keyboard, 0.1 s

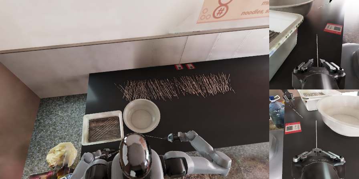R 249 1462 410, -74 66 14, 19 -1 98, 1. L -241 1523 304, 68 66 32, 43 1 -90, 23. Camera 1543, -2 82 57, 100 3 0

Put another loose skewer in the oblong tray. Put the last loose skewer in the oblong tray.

R> x1 L> a1 f2 s1 x4
